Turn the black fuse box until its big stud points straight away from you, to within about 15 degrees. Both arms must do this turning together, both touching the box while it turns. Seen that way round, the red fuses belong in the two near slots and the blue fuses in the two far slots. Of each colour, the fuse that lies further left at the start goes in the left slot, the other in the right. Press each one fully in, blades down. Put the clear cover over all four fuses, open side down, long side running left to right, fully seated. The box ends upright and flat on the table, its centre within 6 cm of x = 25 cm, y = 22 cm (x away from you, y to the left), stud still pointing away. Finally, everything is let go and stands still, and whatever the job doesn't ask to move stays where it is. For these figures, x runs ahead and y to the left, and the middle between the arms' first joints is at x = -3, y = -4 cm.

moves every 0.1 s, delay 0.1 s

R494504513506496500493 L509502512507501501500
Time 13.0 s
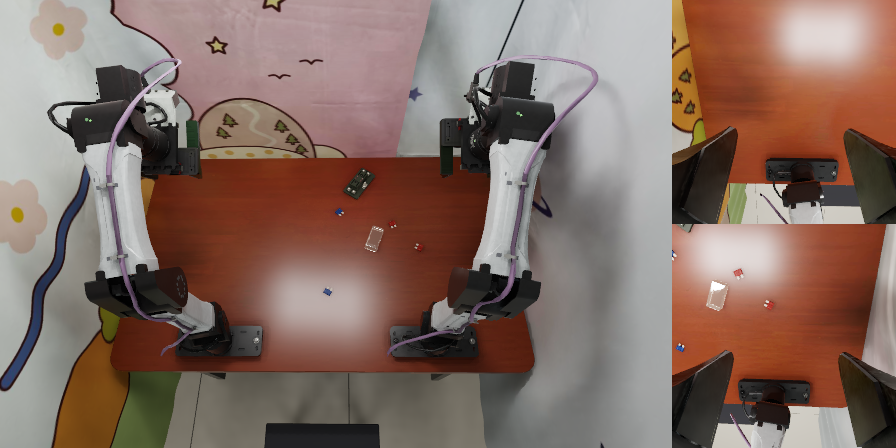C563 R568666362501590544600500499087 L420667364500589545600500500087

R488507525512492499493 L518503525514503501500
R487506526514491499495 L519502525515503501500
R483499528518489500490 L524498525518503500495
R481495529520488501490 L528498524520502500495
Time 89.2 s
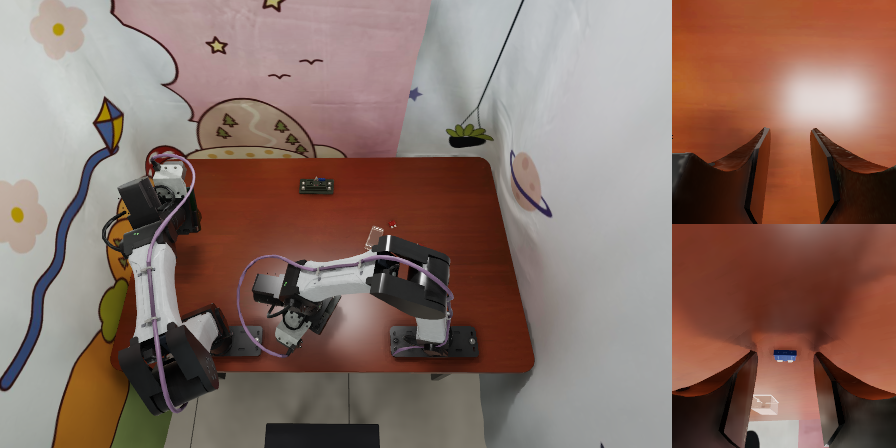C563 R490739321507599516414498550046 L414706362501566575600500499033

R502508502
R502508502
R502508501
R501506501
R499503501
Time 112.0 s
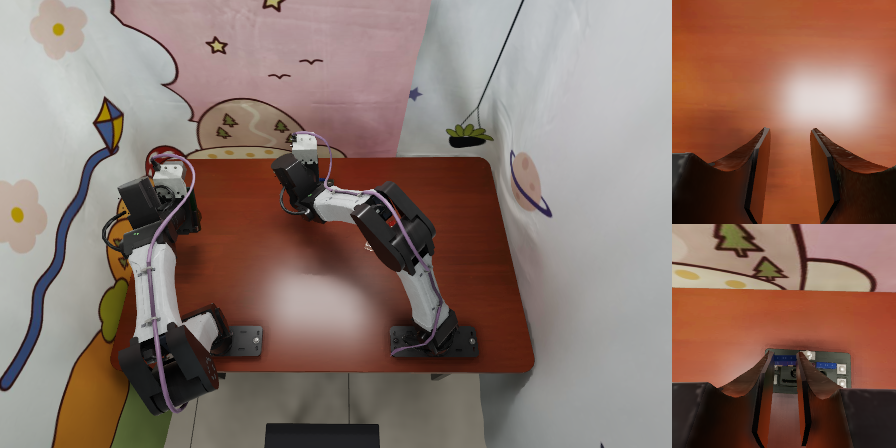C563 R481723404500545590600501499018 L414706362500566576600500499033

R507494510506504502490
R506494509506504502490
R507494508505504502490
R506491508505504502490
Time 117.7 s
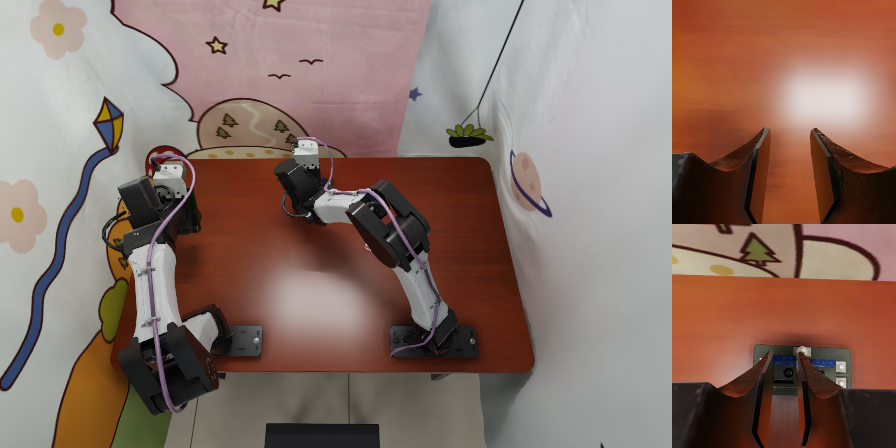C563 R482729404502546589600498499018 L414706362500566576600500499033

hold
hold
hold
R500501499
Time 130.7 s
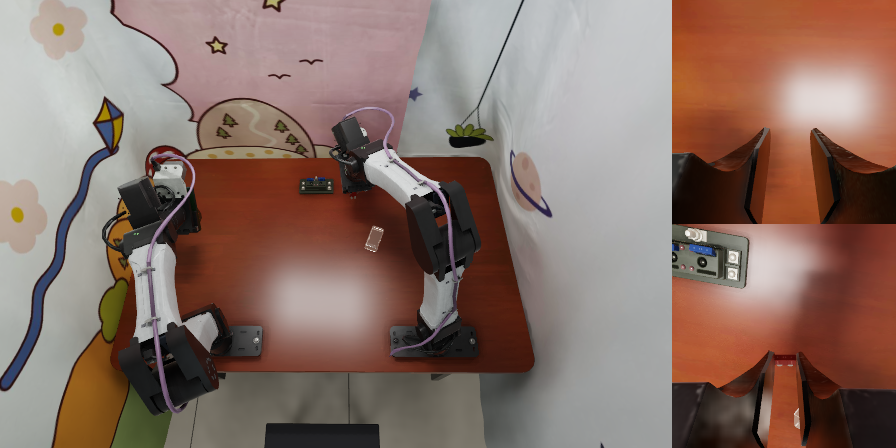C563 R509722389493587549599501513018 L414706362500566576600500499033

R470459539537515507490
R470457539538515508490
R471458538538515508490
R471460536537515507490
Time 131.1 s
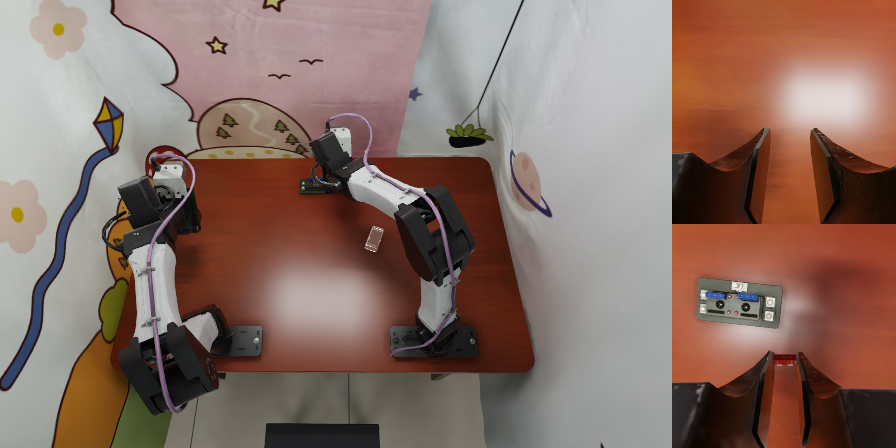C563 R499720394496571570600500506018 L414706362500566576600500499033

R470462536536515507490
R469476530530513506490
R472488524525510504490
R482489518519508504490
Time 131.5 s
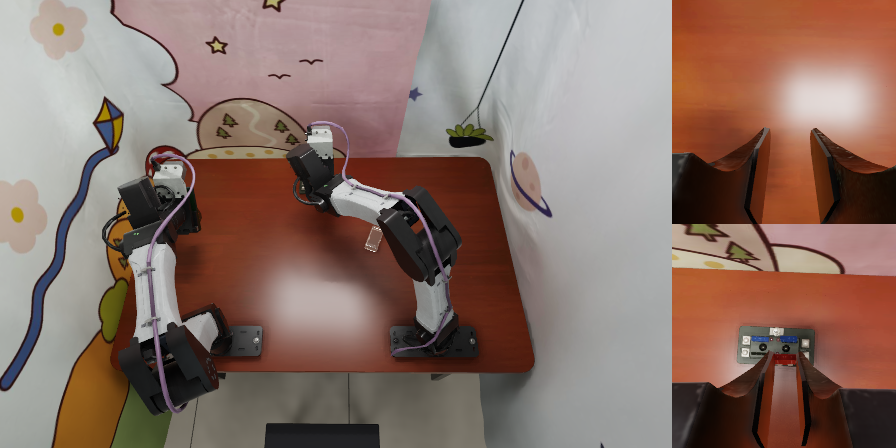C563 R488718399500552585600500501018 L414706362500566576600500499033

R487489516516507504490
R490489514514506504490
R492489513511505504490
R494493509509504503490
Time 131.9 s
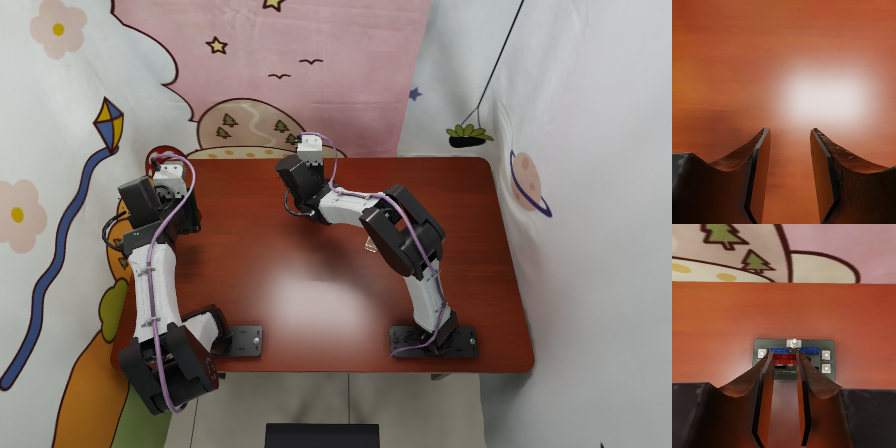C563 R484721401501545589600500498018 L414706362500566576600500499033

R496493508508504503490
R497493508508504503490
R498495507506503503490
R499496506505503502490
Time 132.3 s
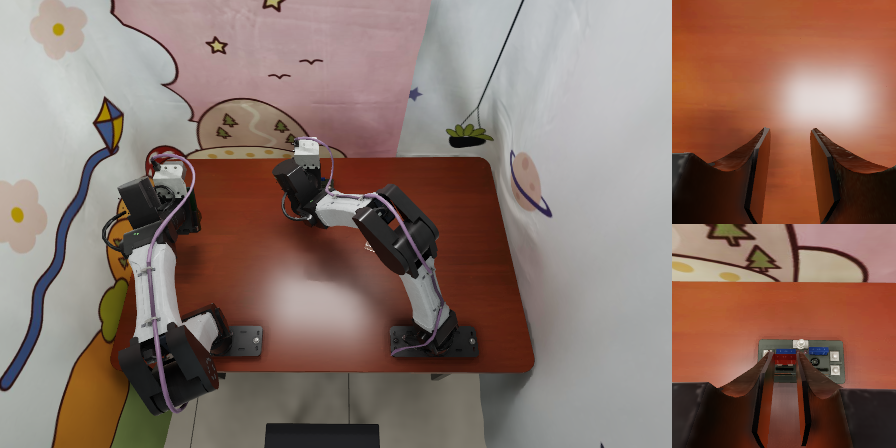C563 R483724401502544590600500498018 L414706362500566576600500499033

R500495506505503502490
R499496506505503502490
R499497505505503502490
R499494505505503502490
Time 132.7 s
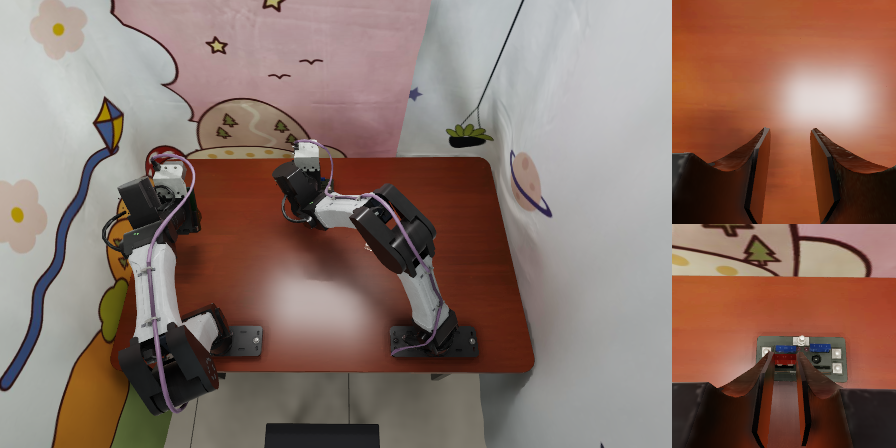C563 R482726400502544590600499498018 L414706362500566576600500499033

R500491506505503503490
R500488507506503503490
R500488507506503503490
R500488507506503503490
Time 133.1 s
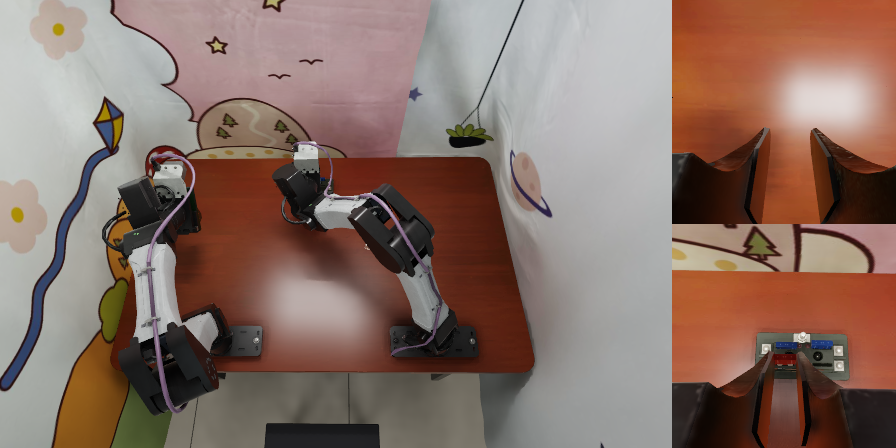C563 R482727400502545589600499498018 L414706362500566576600500499033

R500488507506503503490
R500489506505503503490
R500492504503502502490
R500495503
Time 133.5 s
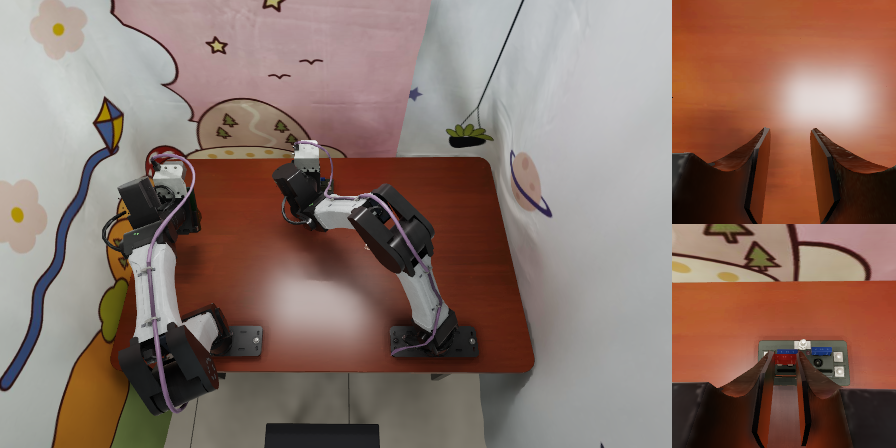C563 R482725401503541591600502496018 L414706362500566576600500499033

R500497502
R499498501
R499498501
R499498501
R499498501
R499498501
hold
R499498501
R499498501
R499498501
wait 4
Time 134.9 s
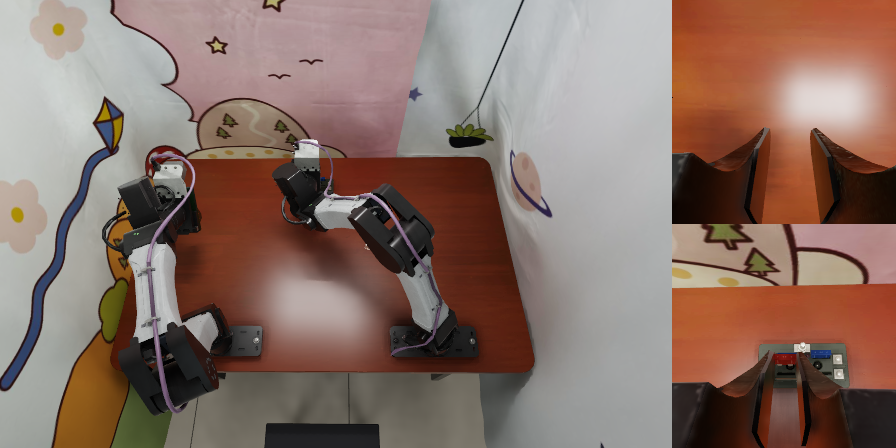C563 R482724402503540592600502495018 L414706362500566576600500499033

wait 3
R500504499
R499507499499499499490
R499509499
R499511499498499499490
R499511499
R499509499
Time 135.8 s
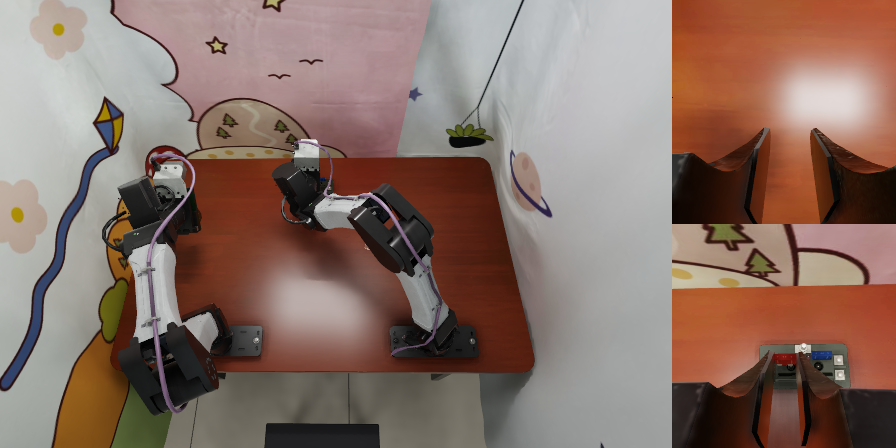C563 R482725402504540591600502495018 L414706362500566576600500499033

R499510497497498499490
R499512496496498498490
R499514494494497497490
R500516493493497496490
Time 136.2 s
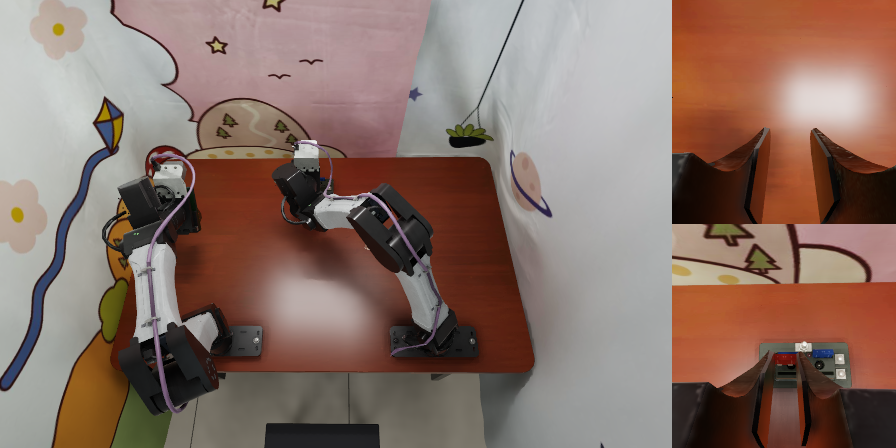C563 R482726402503542591600501496018 L414706362500566576600500499033

R500514494494497497490
R500511495496498498490
R500510496497498498490
R501509497497499499490
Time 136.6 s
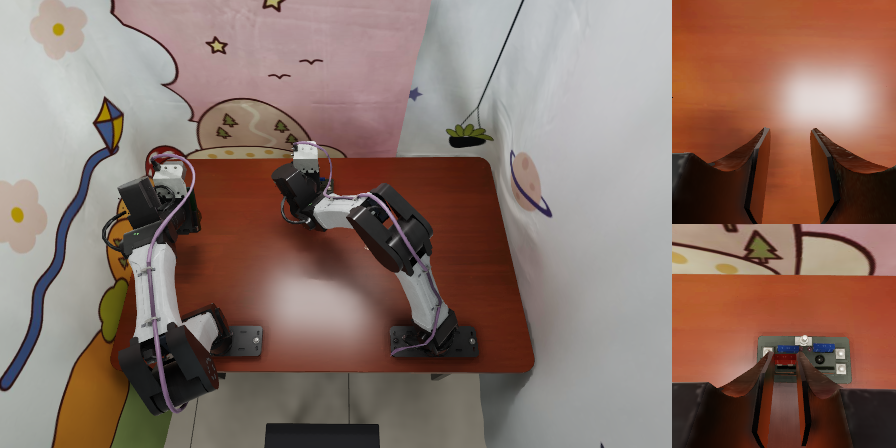C563 R482727401502544590600500498018 L414706362500566576600500499033

R501509497497499499490
R501509497497499498490
R500508497
R501506497
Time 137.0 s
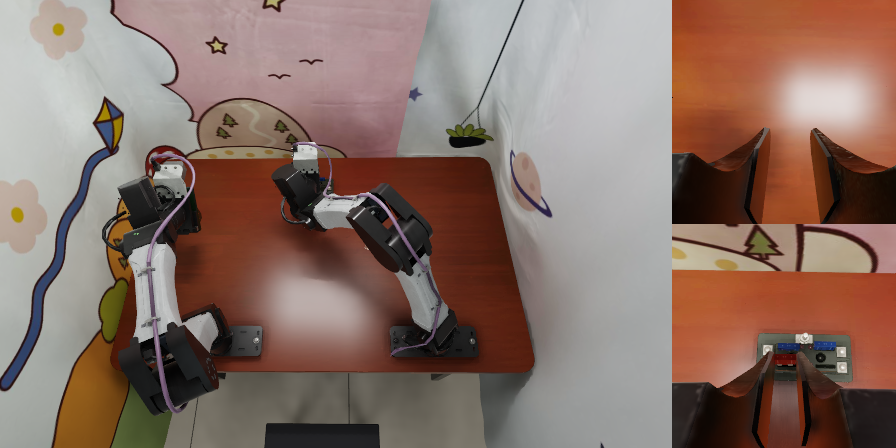C563 R482728400502545589600498498018 L414706362500566576600500499033

R501502499
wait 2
R500502499
R500504499
R501505499499500499490
R501506499
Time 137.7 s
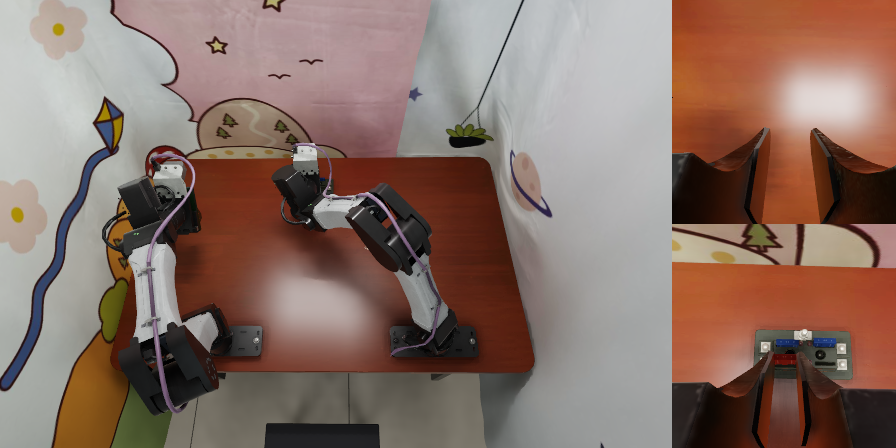C563 R482729400502546589600498499018 L414706362500566576600500499033

R501505500
R500504500
R500502500
hold
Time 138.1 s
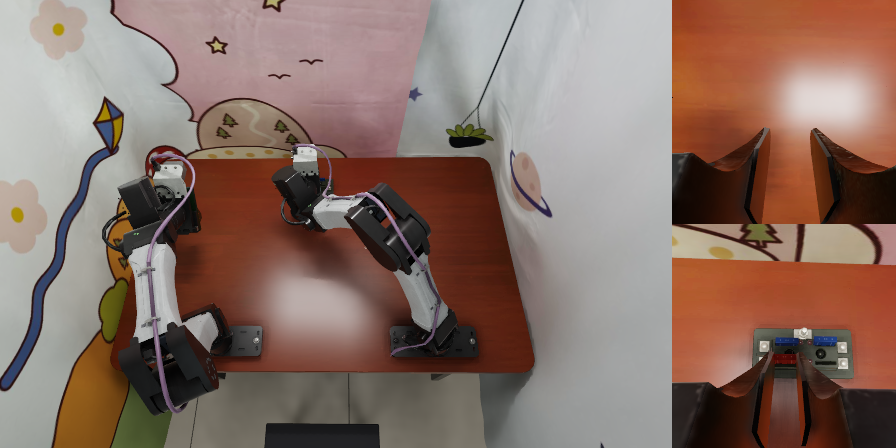C563 R482730400502547588600497499018 L414706362500566576600500499033

hold
R500502499503500500490
R500502498507499501490
R500502497511499501490
R501502496514500500490
R501501496514500499490
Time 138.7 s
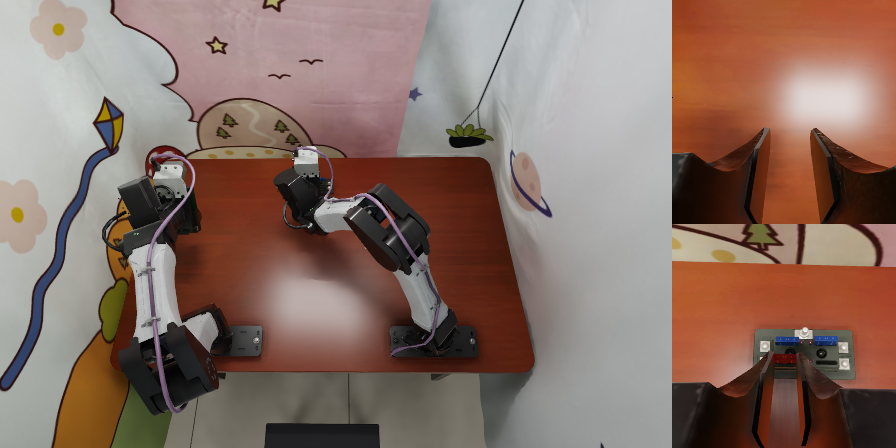C563 R482730400501541591600499499018 L414706362500566576600500499033

R501500497514500499490
R502501497510500499490
R502501497507500499490
R502501497504500499490
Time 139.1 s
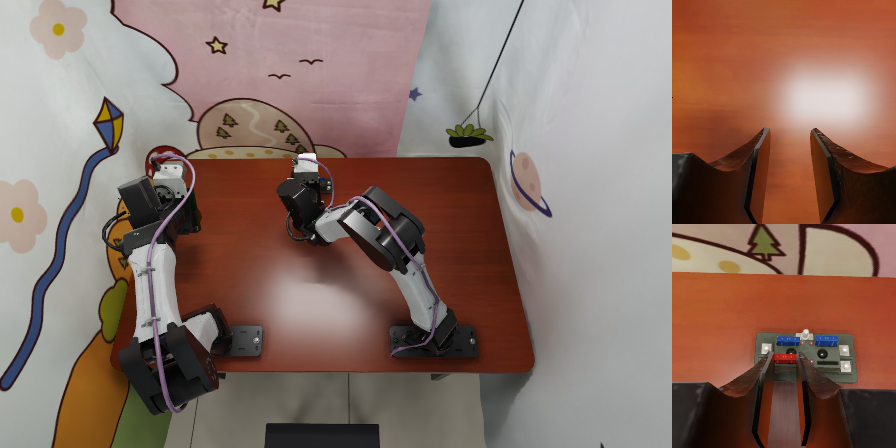C563 R482730400500532595600500500018 L414706362500566576600500499033

R503501496503501498490
R503501496
R503501496
R503501496
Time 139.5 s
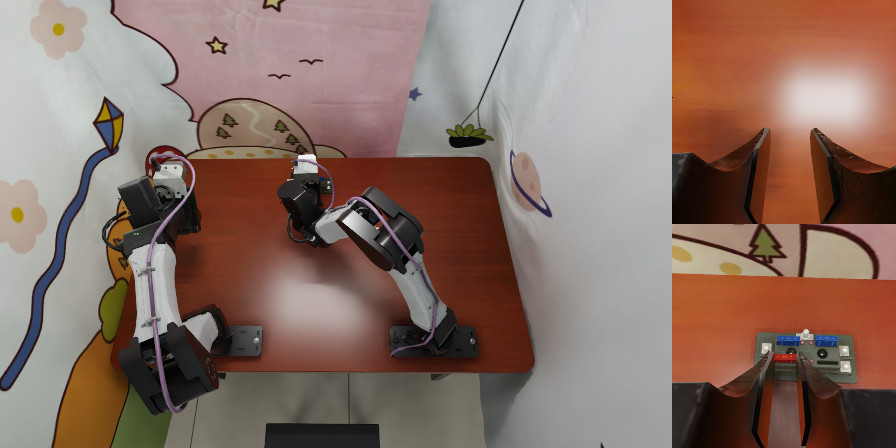C563 R482730400500531595600499500018 L414706362500566576600500499033

R503501498
R502501499
R502501500
R502501500
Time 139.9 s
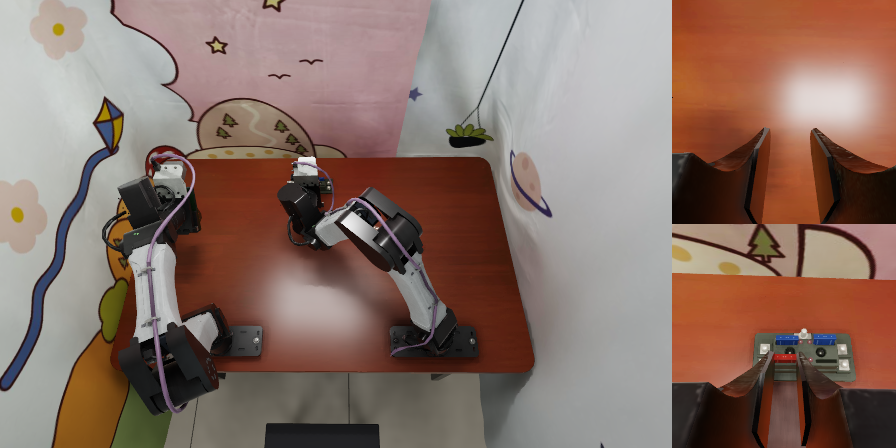C563 R482730399501529596600499499018 L414706362500566576600500499033

R501501500
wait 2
R500496500500500501516
R499491501501500503516
R498482502503500504514
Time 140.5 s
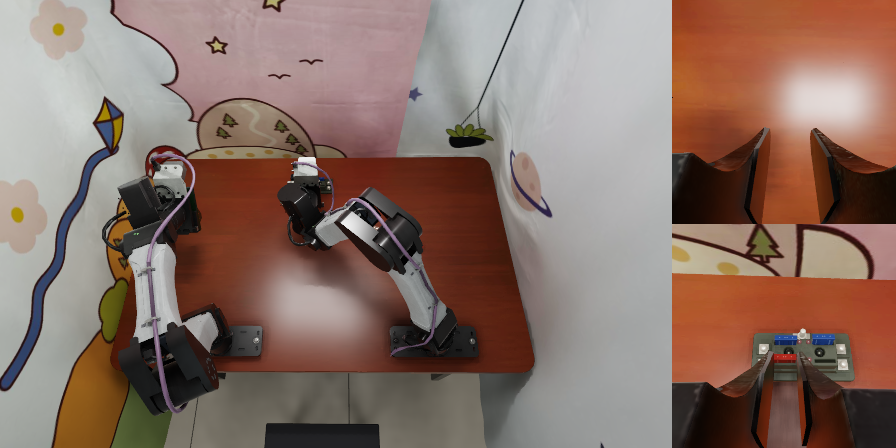C563 R482730399502529596600498499032 L414706362500566576600500499033

R497472503504500506500
R496460504506500508500
R496449504508500510500
R498448503504507509500
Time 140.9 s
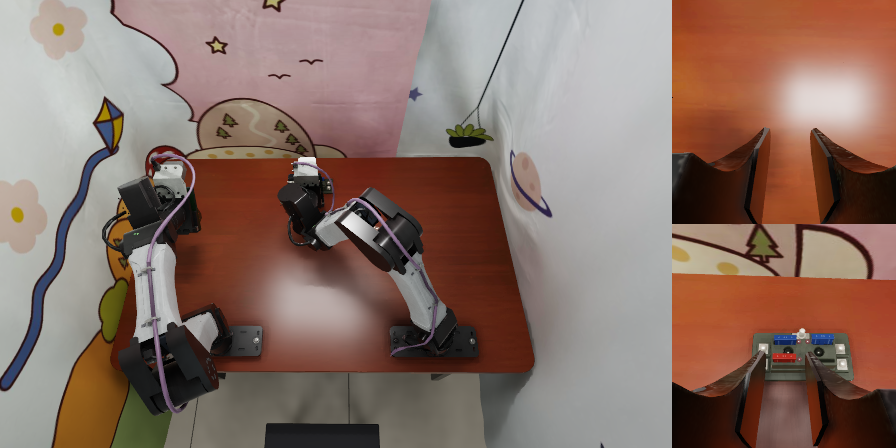C563 R482728399501528596600500499032 L414706362500566576600500499033

R502455501498514507500
R509466495492520506500
R516473489488522506500
R530482479485524505500
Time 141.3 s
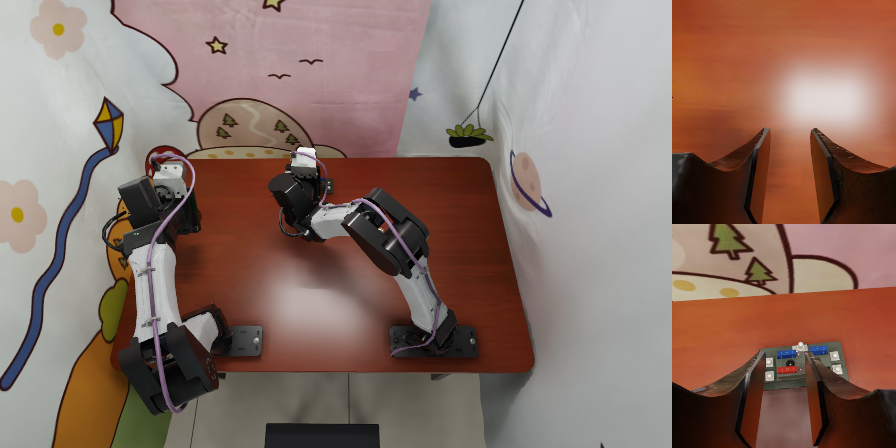C563 R483721399514533593599503485032 L414706362500566576600500499033

R540487473484525505500
R544489469484525507500
R546487467485525508500
R543482470487525511505
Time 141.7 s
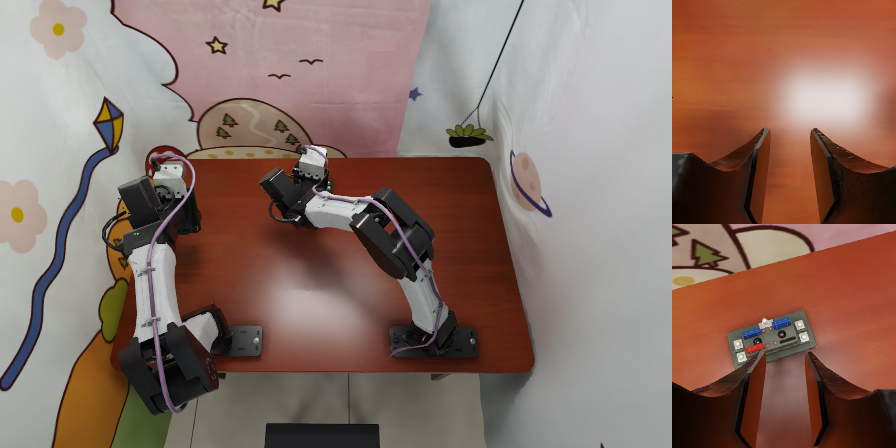C563 R491723391531549582593501464032 L414706362500566576600500499033

R540478473489525513505
R539477477491526515505
R537478477491526516500
R536480476491525517500
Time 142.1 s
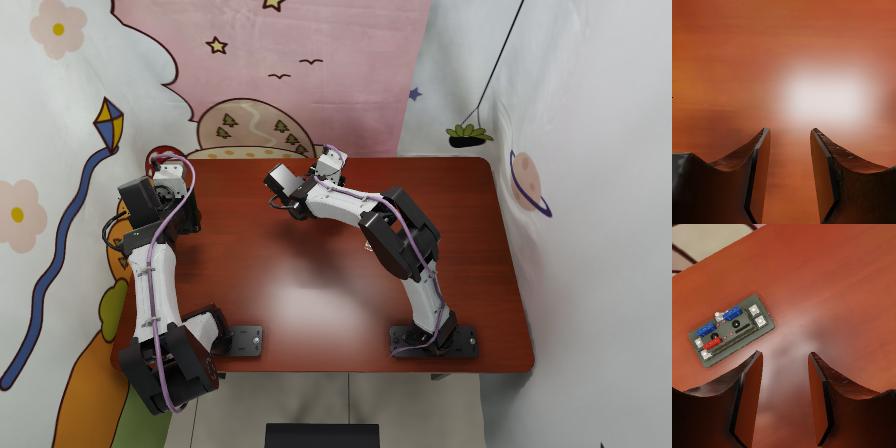C563 R500722385542559568582506444038 L414706362500566576600500499033

R534480476491524518500
R534480476491524518500
R533480476492524518500
R532482475492524518500
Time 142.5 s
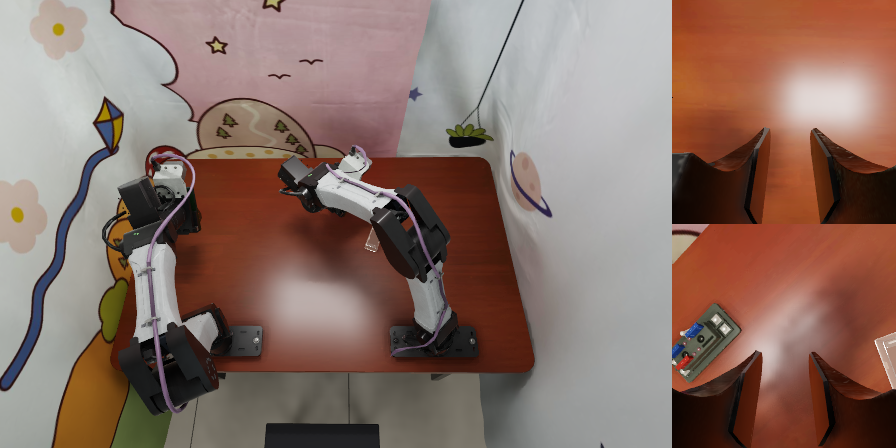C563 R509722380546571553567511427038 L414706362500566576600500499033

R533483473492524518500
R534487471491523518500
R536491468490523517500
R536494467490522517500
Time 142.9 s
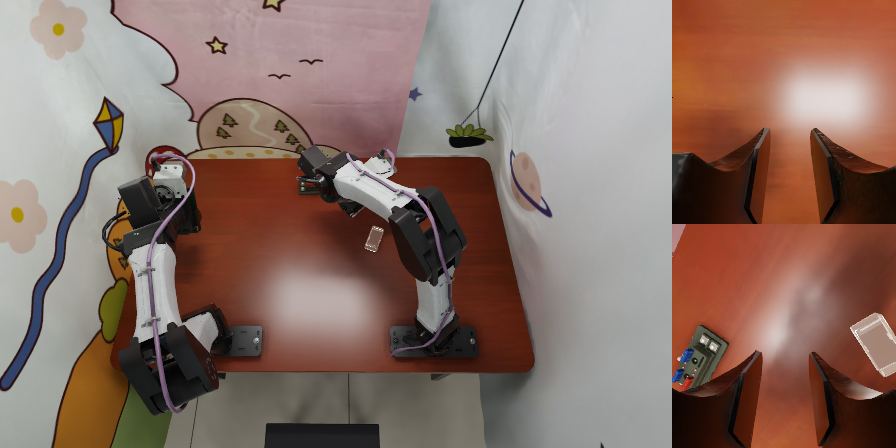C563 R517720376544581540548517414038 L414706362500566576600500499033

R535494467490522517500
R534494467491522518505
R532493468492522518505
R531495467493521519500
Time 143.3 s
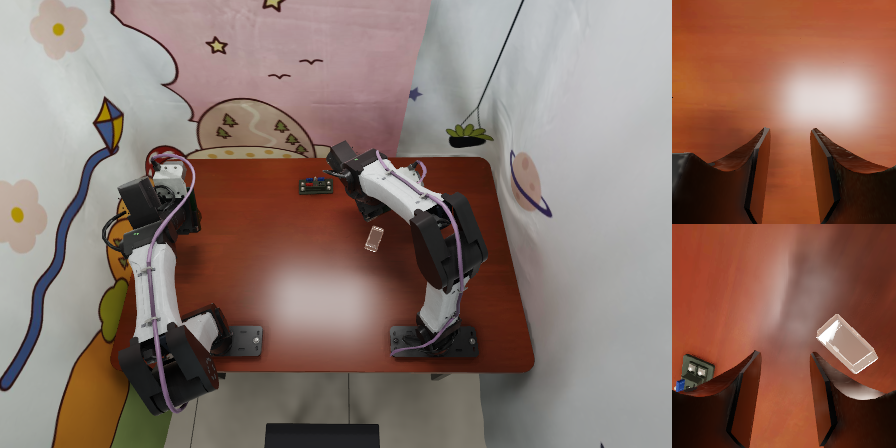C563 R527721370537589526526517405043 L414706362500566576600500499033

R530495467493520519500
R529496468494520520500
R526495471496520521500
R524496473498520521500
